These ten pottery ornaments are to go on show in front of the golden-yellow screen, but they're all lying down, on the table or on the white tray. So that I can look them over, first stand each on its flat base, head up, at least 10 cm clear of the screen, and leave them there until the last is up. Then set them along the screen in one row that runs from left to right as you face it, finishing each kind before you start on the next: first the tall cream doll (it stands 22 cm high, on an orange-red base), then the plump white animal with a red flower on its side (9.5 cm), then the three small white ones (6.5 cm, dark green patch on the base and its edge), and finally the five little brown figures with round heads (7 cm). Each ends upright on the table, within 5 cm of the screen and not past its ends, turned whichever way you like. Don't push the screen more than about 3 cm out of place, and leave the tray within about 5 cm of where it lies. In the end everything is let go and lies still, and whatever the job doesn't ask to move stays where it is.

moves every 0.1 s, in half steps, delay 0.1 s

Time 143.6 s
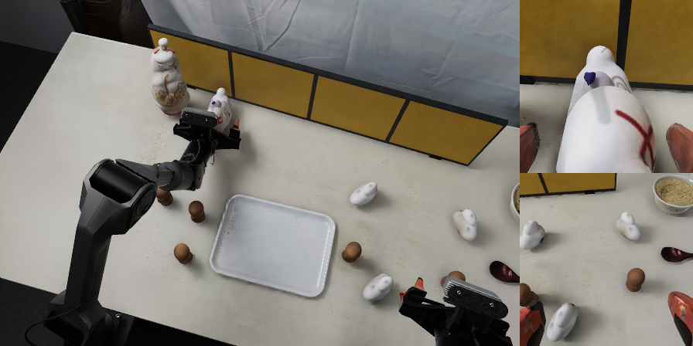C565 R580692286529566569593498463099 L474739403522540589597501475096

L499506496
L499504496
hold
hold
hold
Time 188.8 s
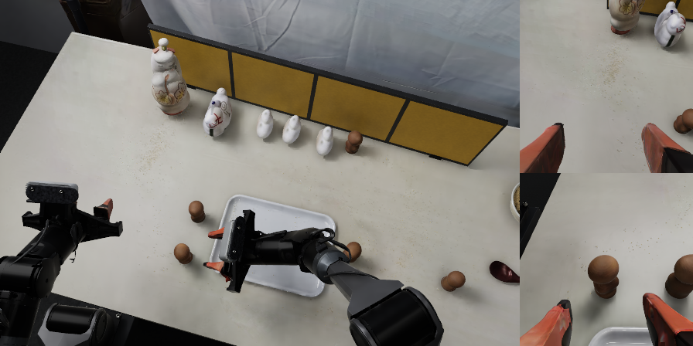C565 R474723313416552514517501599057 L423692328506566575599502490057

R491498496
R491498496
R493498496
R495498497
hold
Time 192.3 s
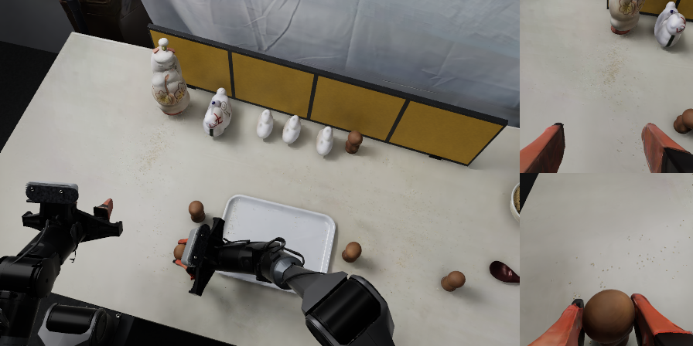C565 R456735315417552521525501597037 L423692328506566575599502490057

R525390499498502501500
R545358504499506504500
R579354509500514508500
R604366509500520506500
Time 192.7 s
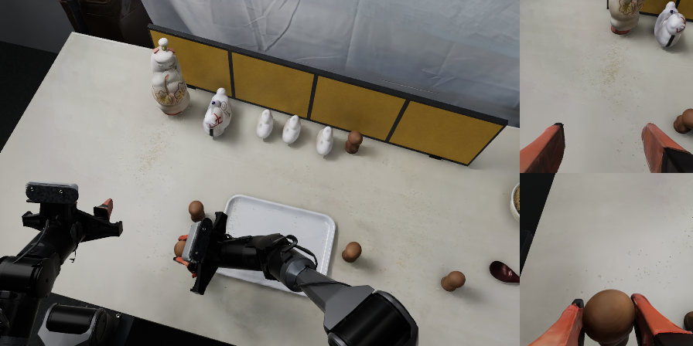C565 R459722313417553520524502597037 L423692328506566575599502490057

R625390511499526504500
R635404515499530502500
R643426538499540502500
R647444559498546501500
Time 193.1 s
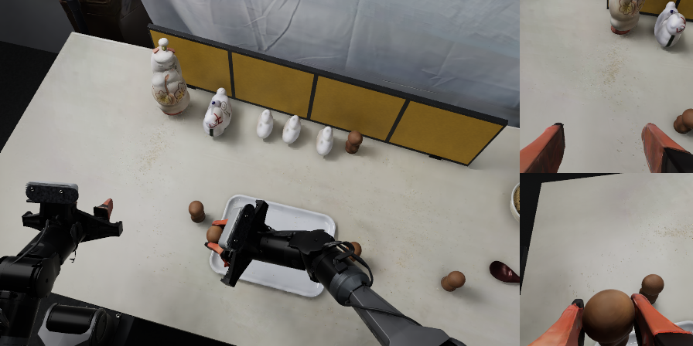C565 R480701315420551533539502592037 L423692328506566575599502490057

R646464580500550500500
R647476592501552498500
R649486598501552498500
R650490600501554498500
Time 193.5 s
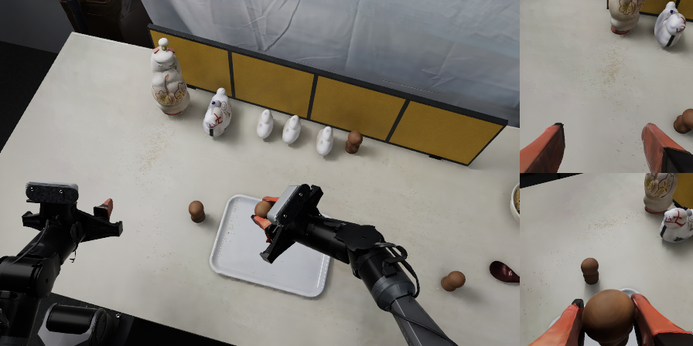C565 R503697327431551551561503579037 L423692328506566575599502490057

R652490600504552499500
R652492602504552499500
R654500601504550499500
R654506601504548499500
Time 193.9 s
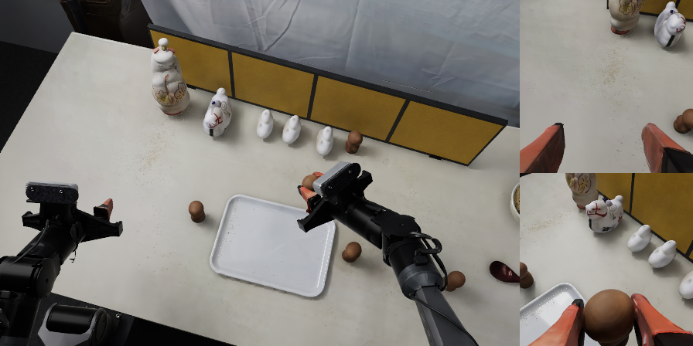C565 R526697341448552568580502560037 L423692328506566575599502490057

R651514604504546499500
R647522607504542499500
R630538614504538499500
R617552617504532501500
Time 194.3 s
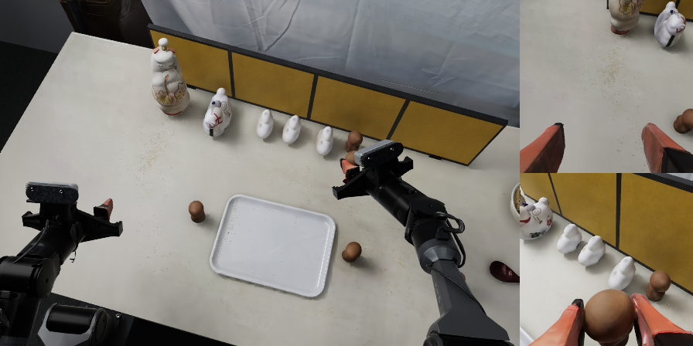C565 R549702357466552578592501539037 L423692328506566575599502490057

R599572614504526499500
R590586610504524499500
R577592593502520499500
R569592579502518499500
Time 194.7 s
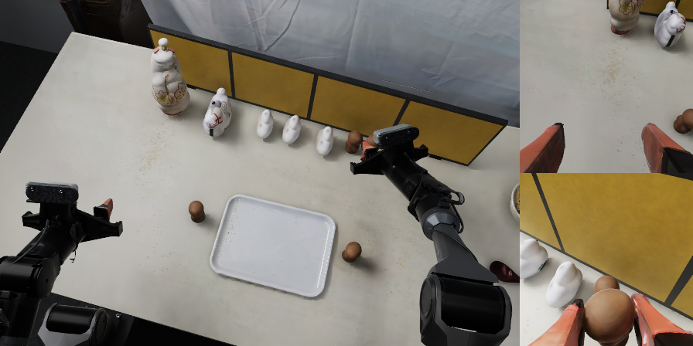C565 R563717374477553582596502526037 L423692328506566575599502490057

R551570550504512499500
R535550530503508497500
R521524517506506498500
R514508515506504500500
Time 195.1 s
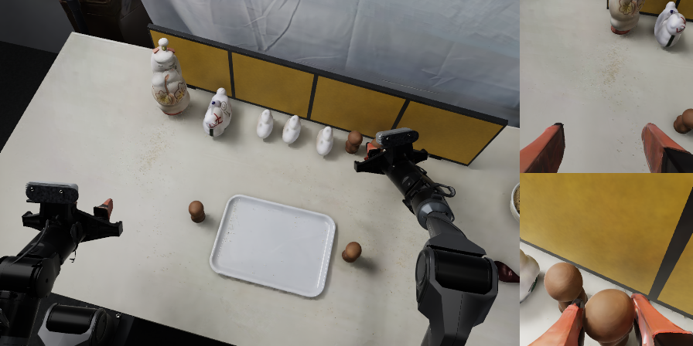C565 R569732380482555582598501521037 L423692328506566575599502490057

R510500514506502500500
R508500512
R505502511
R505500511506500500500
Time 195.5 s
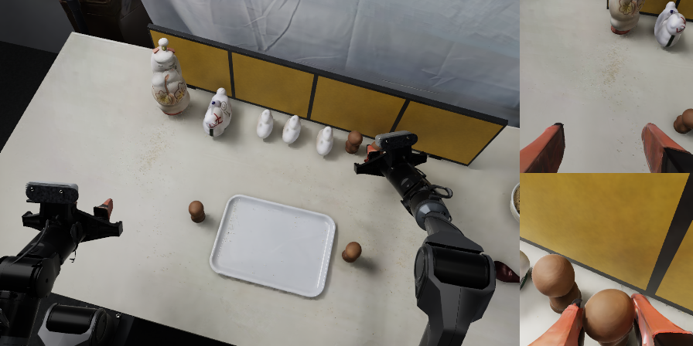C565 R570735381483555582598500520037 L423692328506566575599502490057

R505498511506500500500
R505500511
R505500509
R506498507
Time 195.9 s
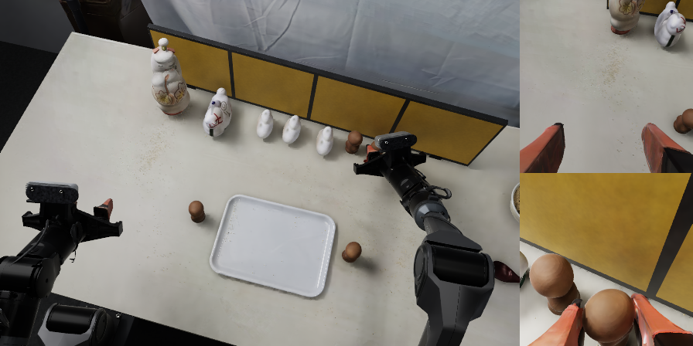C565 R570735381483553583598500520037 L423692328506566575599502490057

R506498507502500501518
R506500507502500501518
R506498507502500501511
R506494507
